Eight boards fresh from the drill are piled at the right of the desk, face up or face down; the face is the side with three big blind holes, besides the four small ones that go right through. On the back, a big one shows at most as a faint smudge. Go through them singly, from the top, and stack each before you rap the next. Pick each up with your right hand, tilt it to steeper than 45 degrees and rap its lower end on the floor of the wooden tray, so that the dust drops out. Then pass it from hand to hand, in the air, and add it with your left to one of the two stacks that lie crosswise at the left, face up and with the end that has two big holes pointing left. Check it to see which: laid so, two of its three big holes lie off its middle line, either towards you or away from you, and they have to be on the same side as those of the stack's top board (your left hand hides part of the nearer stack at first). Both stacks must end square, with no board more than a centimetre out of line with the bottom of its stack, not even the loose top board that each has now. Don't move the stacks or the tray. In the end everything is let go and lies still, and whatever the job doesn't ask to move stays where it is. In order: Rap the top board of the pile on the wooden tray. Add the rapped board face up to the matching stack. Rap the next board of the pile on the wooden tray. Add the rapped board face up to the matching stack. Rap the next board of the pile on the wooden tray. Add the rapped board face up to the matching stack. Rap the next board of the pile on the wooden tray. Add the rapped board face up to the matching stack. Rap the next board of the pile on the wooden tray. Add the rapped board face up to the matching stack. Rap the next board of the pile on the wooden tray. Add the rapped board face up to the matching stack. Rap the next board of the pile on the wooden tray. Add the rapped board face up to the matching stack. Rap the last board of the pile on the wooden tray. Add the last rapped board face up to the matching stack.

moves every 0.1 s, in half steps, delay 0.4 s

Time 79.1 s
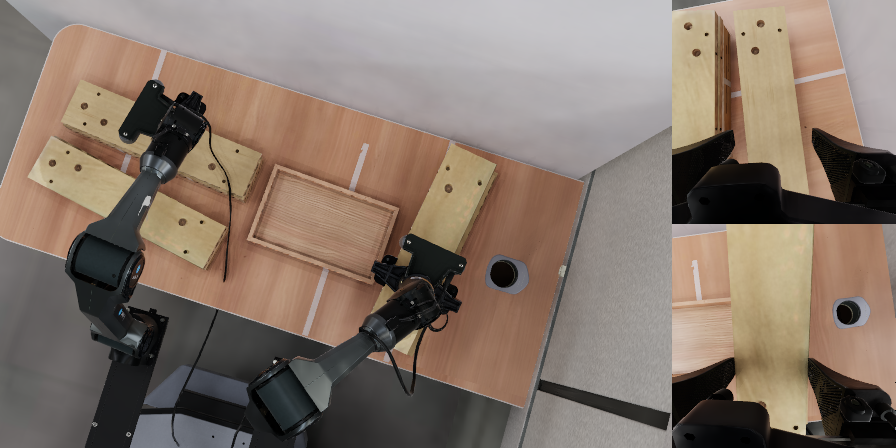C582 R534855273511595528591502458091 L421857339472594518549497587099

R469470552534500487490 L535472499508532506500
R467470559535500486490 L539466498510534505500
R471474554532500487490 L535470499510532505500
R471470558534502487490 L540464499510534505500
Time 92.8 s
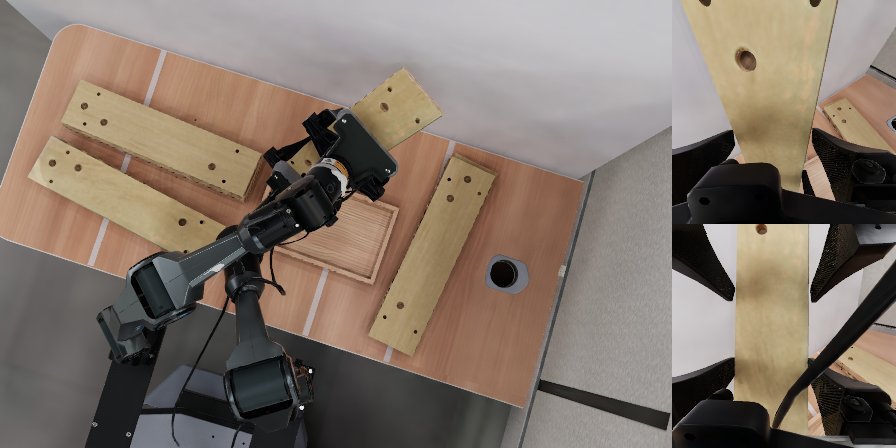C582 R496827323564526572567526431091 L509809327534572560568525431099

L502498499499500498460
L502498499500500500460
L502500499500500500460
L502498499500500500460
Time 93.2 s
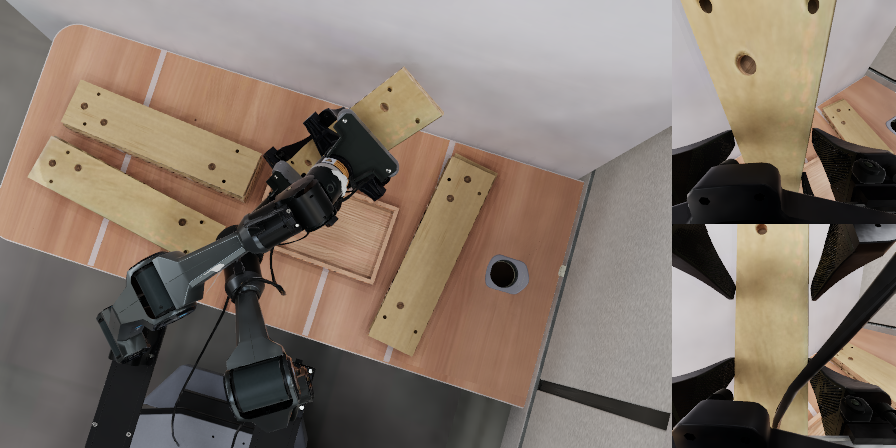C582 R496827323564526572567526431091 L510809327535572560568525431099

R500500500500500500514 L500500500499500498460
R500500500500500500509
R497498499500500500508
R496500495 L501496497
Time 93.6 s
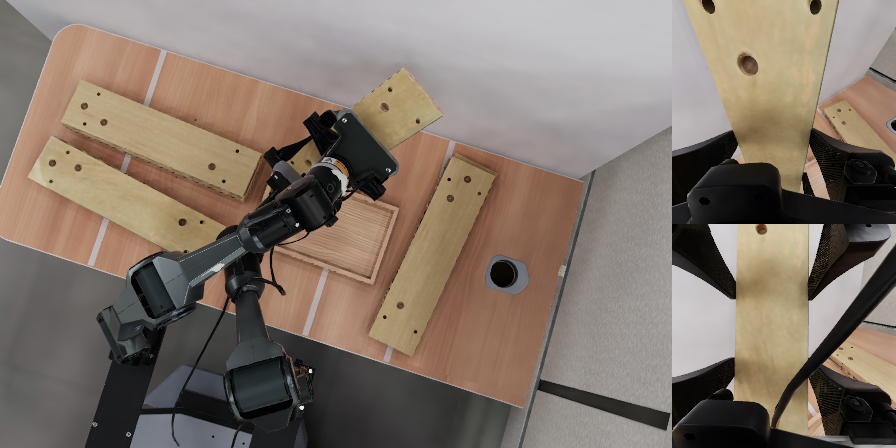C582 R496827323564526572567526431091 L510809327535572560568525431091

R489496487 L499494498
R485494480 L499494498
R487510462496496499500 L489498506504510505490
R496530449492490501500 L479502513508518512490
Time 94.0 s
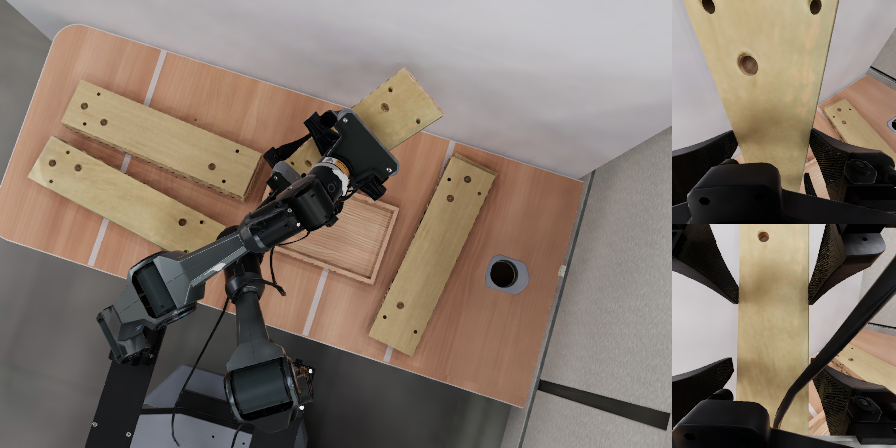C582 R496826323564526572568526431098 L510810327535572560568525431091

R507554439487484500500 L460508526513526521490
R512568439488480502500 L448514534515530527490
R506556460491482503500 L460508526511524522490
R515558468489486504500 L451510525509522522490
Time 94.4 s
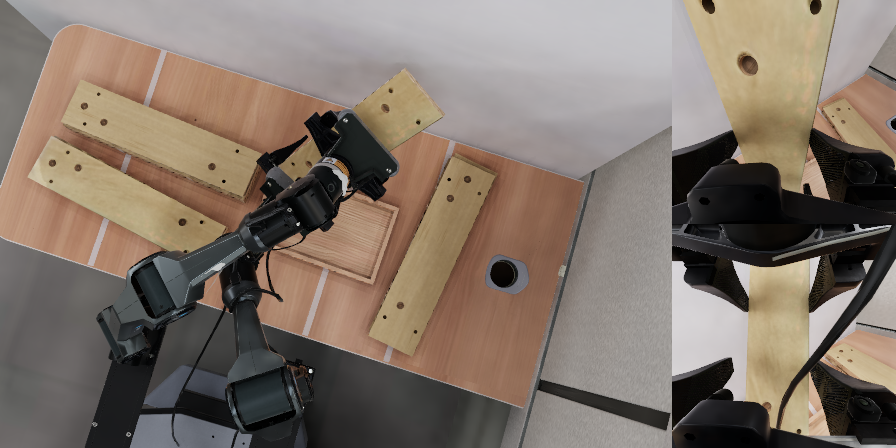C582 R494824319563524574569526433098 L510810328535572559566525429091

R524564471484486503500 L440514522508522523490
R527564472484488503500 L441514518505522522490
R528566476481488506500 L434520516504522524490
R530564482479490507500 L428522511502522527490
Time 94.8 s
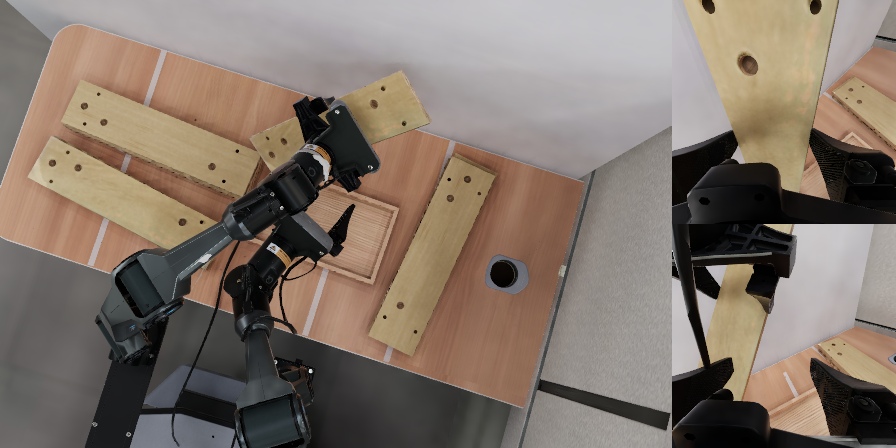C582 R496831310556527578576522438098 L502814333534574558552537423091

R533564485479490507500 L427526507502522527490
R534560489477490508500 L424530500500520525490
R535560492474492511500 L423532496498520526490
R538562494472492511500 L422534492498520526490
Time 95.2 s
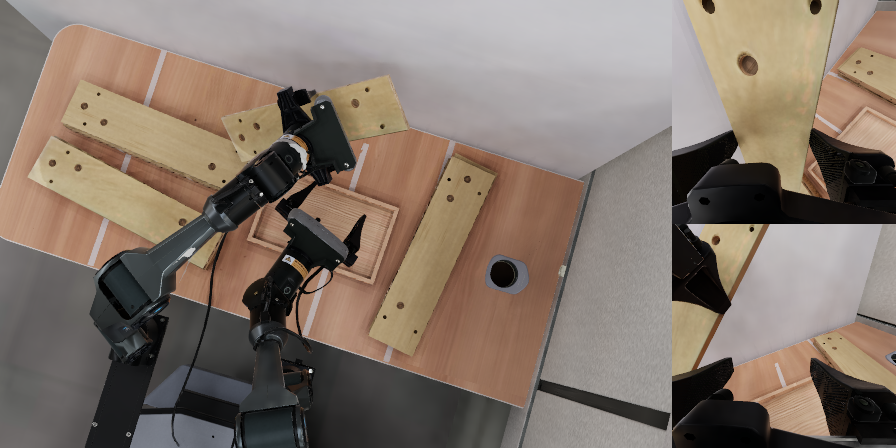C582 R501839306551534579579517442098 L492818336531577556538544418091

R524548496478496509500 L445520493497516518490
R527542498478496511500 L446522488497514518490
R534540499476498510500 L440526484496514518490
R542544501472496511500 L428534480495516523490
